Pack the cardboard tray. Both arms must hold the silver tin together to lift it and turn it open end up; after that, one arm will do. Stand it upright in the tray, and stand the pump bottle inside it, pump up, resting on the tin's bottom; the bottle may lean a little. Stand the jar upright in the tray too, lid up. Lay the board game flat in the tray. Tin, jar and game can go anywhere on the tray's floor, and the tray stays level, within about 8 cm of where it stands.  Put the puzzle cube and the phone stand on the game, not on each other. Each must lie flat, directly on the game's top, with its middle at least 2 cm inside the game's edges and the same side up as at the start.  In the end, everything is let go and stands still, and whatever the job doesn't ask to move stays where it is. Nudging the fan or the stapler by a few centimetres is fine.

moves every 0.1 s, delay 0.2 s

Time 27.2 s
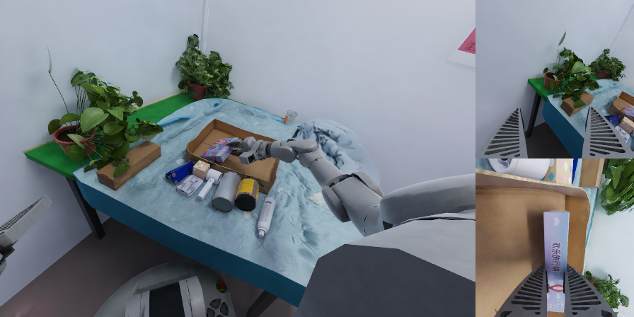C538 R515640443438552559448417519031e569577316 L404599304466535588585472544119e477561156 E476541

R501504500500500500538
R501504500500500500524
R501504500500500500530
R501504499500500500520
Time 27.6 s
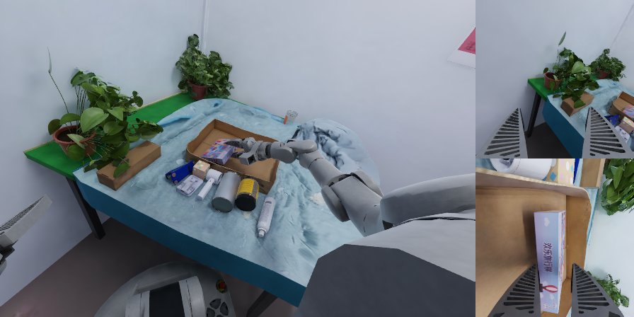C538 R515641443438552559448417519072e569577316 L404599304466535588585472544119e477561156 E476541

R506503495499501500511
R510502492
R514502489
R516501487
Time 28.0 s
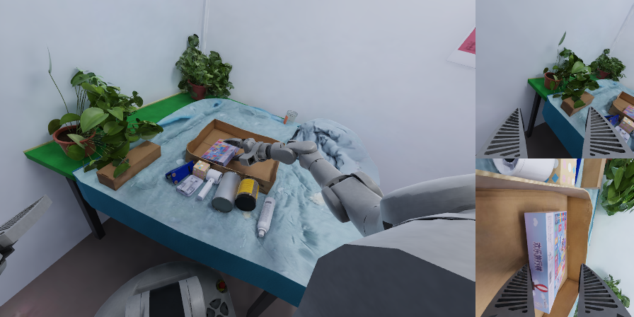C538 R516642442438552559448417519091e570578314 L404599304466535588585472544119e477561156 E476541

R514489488
R511479490
R514471480498498495500
R519468467496496491500
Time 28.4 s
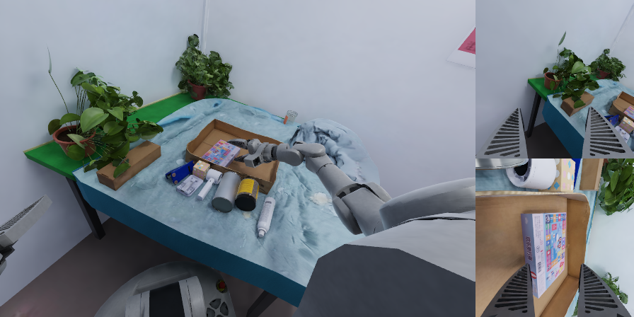C538 R520636438438552559448417519091e578579309 L404599304466535588585472544119e477561156 E476541

R519478462496494488500
R517491461495494487500
R515494464495494488500
R516495465497494489500
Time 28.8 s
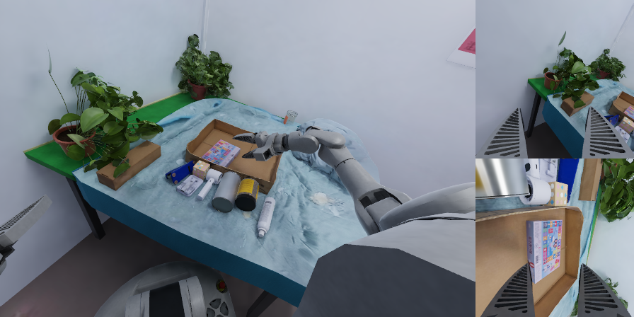C538 R527626426443563552436426520091e588577304 L404599304466535588585472544119e477561156 E476541

R517496465498495489500
R517498462498495489500
R511500474499497493500
R512504475503498495505
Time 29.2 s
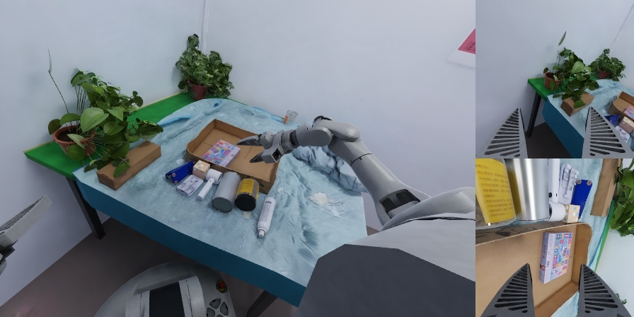C538 R532622412449572546425436517091e597574298 L404599304466535588585472544119e477561156 E476541

R515504470506497495505
R517511460506496493500
R511513469503498495500
R508516468503499498500
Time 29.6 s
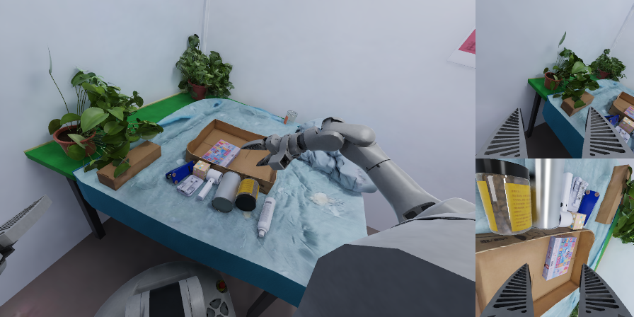C538 R538620403453572551420441509095e603574287 L404599304466535588585472544119e477561156 E476541

R512512468507500499500
R512518459508500498500
R507517469504500499500
R504516470500504500500
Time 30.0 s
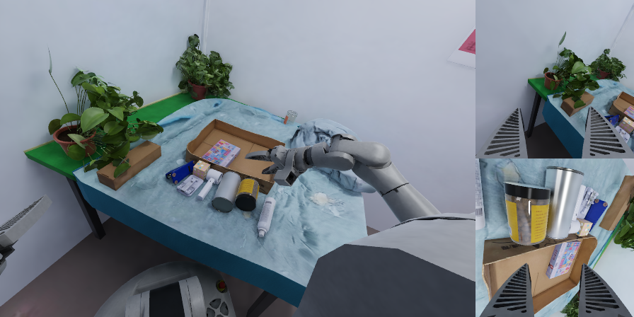C538 R542623392455568558418443501095e606578271 L404599304466535588585472544119e477561156 E476541

R506514469500507500500
R505516465500507500500
R505514474500505500500
R505512478499505499500
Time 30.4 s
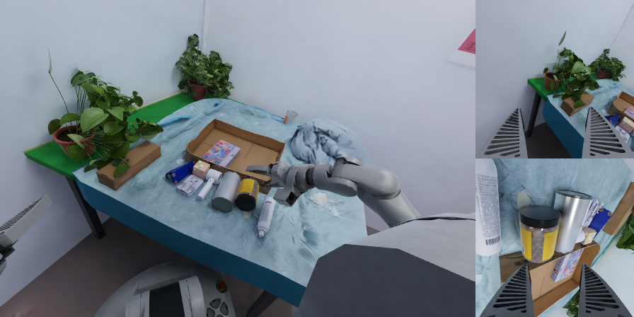C538 R543628381458567562418443506095e604582255 L404599304466535588585472544119e477561156 E476541

R504510481498506499500
R503509482498506500500
R502508485499504500500
R503508487499503500500
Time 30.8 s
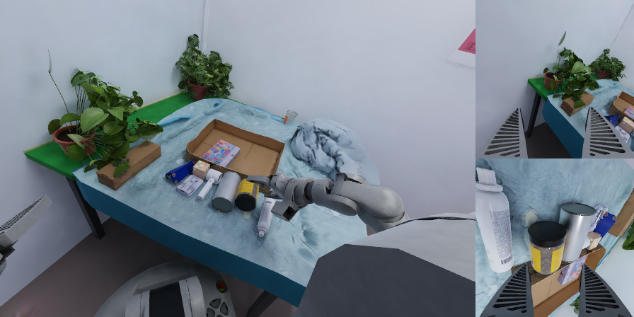C538 R543632373463568563418444512095e601583244 L404599304466535588585472544119e477561156 E476541

R502506490498503500500
R502505492499503500500
R501504493
R501504493499502500500
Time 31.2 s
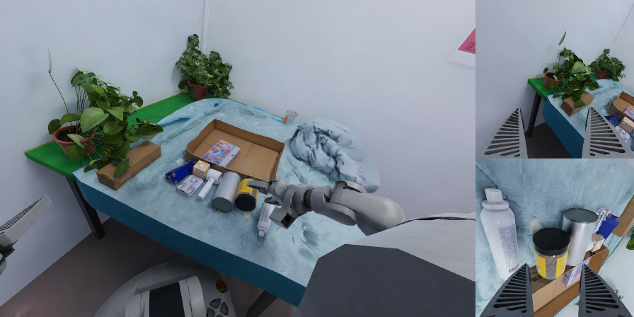C538 R544634370465569564418444515095e600583239 L404599304466535588585472544119e477561156 E476541

R501503494
R502503494499502500500
R502503495
R502503497
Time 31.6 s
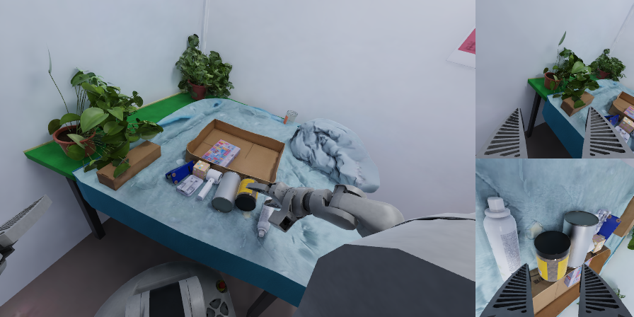C538 R544635368466569564419444517095e599583236 L404599304466535588585472544119e477561156 E476541

R502502498
R502501499
hold
hold
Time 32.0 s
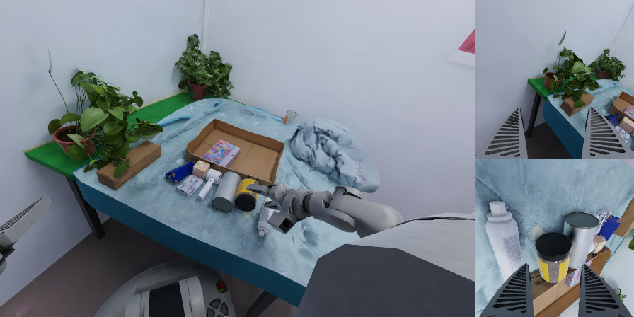C538 R544635367466569564419444518095e598583236 L404599304466535588585472544119e477561156 E476541

R498508505
R495515511
R493516518
R492516520501499500500
R493513519
R494511517
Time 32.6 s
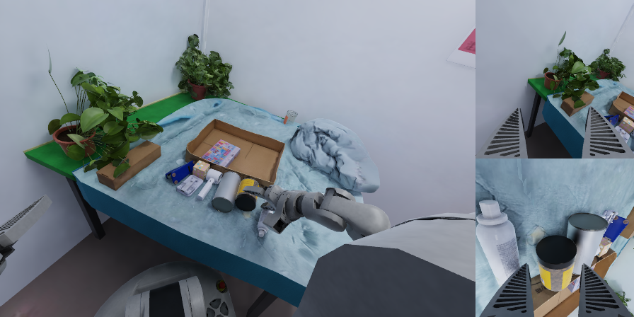C538 R541643371466570563419445518095e597585239 L404599304466535588585472544119e477561156 E476541

R495508514
R496506511
R497504508
R498502506
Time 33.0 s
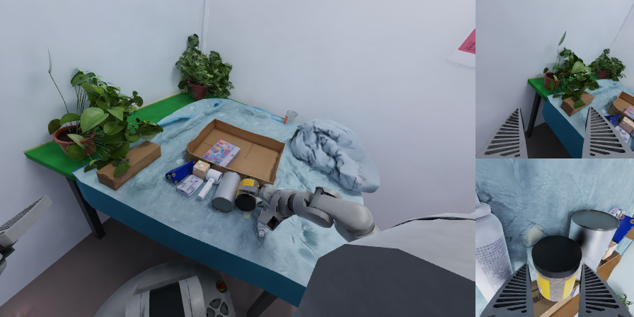C538 R539647376466570563419445517095e595588244 L404599304466535588585472544119e477561156 E476541

R499500504500500500492
R499499503500500500492
R499500502500500500484
R499500500500500500484
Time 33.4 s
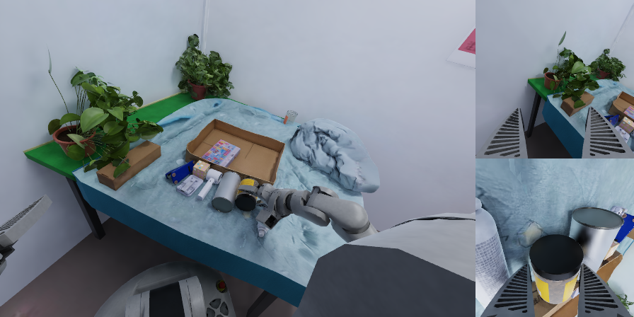C538 R539648377466569564418445517087e595588245 L404599304466535588585472544119e477561156 E476541

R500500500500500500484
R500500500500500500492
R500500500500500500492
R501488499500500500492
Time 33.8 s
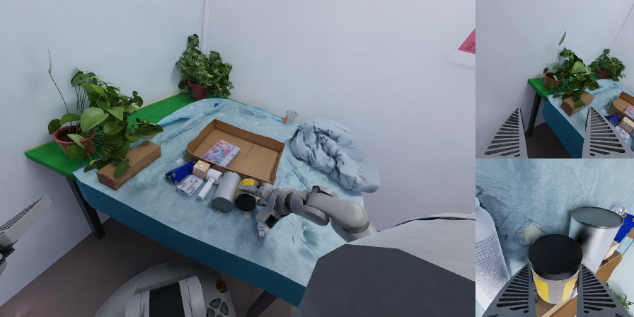C538 R539648377466569564418445517086e595588246 L404599304466535588585472544119e477561156 E476541

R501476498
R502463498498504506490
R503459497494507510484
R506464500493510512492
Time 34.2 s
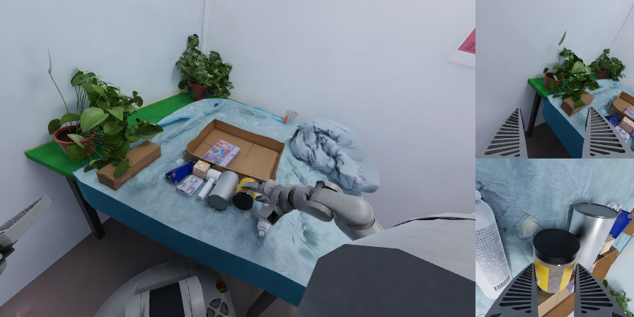C538 R540639377466569564421442520074e596588246 L404599304466535588585472544119e477561156 E476541

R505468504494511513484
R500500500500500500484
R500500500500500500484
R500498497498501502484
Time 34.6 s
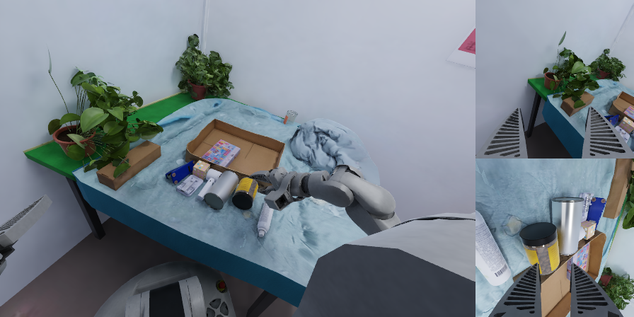C538 R541630377464569562430436531043e596587247 L404599304466535588585472544119e477561156 E476541

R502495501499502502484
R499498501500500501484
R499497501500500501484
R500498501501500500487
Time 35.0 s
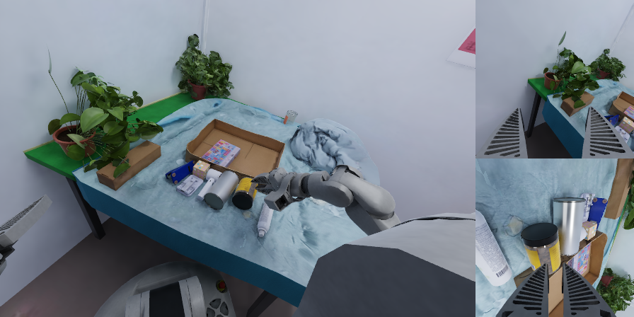C538 R541630377464570562432435533016e597587247 L404599304466535588585472544119e477561156 E476541

R500498501501500500491
R500499501500500500494
hold
hold
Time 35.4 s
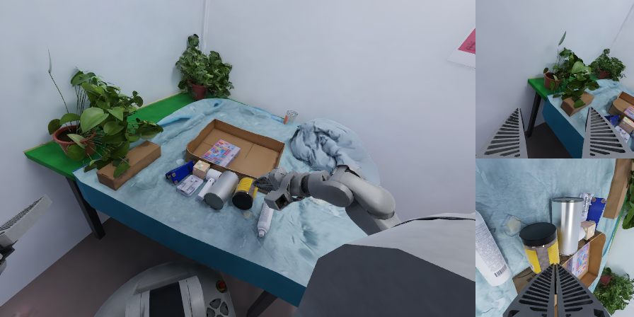C538 R541629377464570562432435533000e597587247 L404599304466535588585472544119e477561156 E476541

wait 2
R502500496500499498516
R503501493499498496516
R504503487497497493540
R505504483497495491532
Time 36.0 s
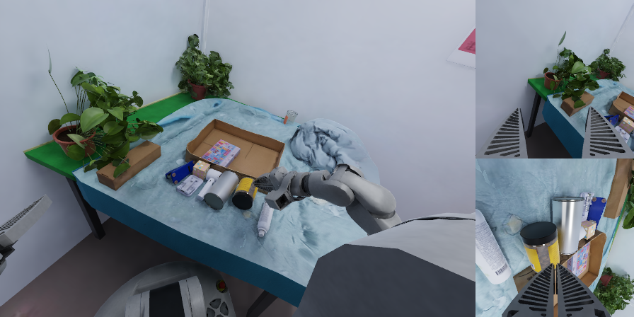C538 R542629376465571561430437533013e598587248 L404599304466535588585472544119e477561156 E476541

R505503483497495490540
R504505482497495490534
R494503489501498493540
R487504495504500496533e504495493
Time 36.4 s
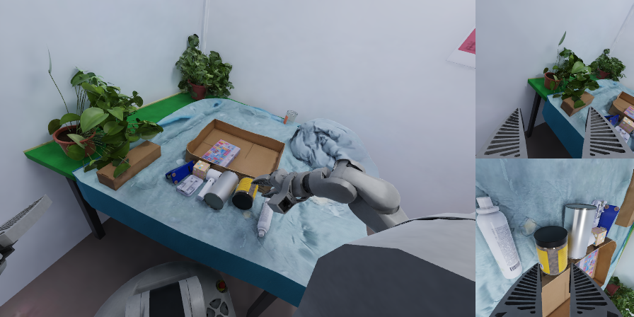C538 R545630371471577557421447531069e601584249 L404599304466535588585472544119e477561156 E476541

R489502498503501498519e505495495
R496505497503501499506
R499508498504501499500
R499510496503501500500
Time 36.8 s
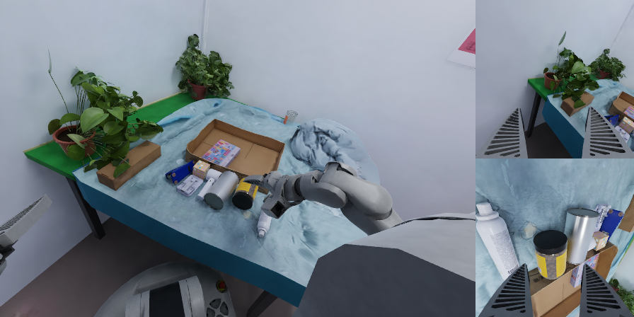C538 R541631370475575561419449529100e602583246 L404599304466535588585472544119e477561156 E476541

R499508496502501500500
R499507497502501500500
R499506497503501501500
R499507497
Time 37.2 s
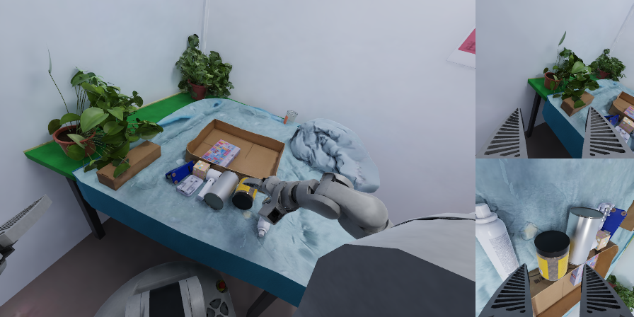C538 R541634369476573564419448528101e600583241 L404599304466535588585472544119e477561156 E476541

R499507496502500500500e500497491
R500504498
R501503498
hold
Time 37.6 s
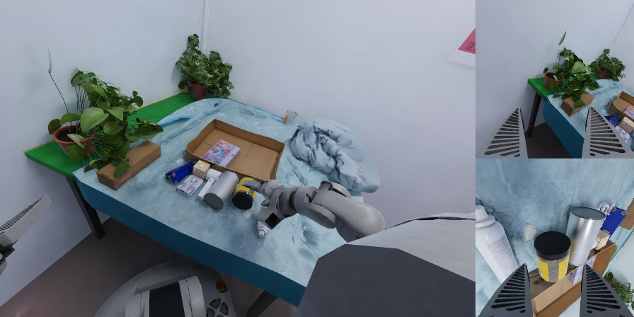C538 R540635369475570567420447527101e599583238 L404599304466535588585472544119e477561156 E476541

hold
R498509505
R496516511
R495516518
R495513519
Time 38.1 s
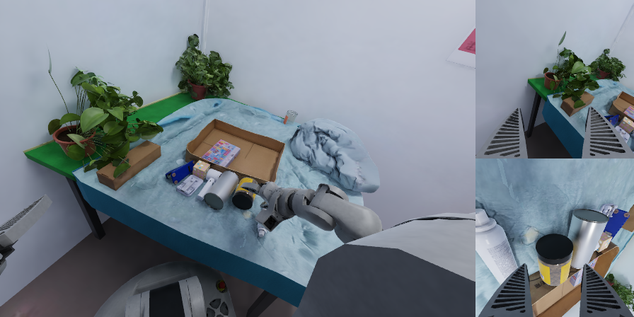C538 R539639370475571566419447527101e599584239 L404599304466535588585472544119e477561156 E476541

R496509515
R497507513
R497507511
R498506510
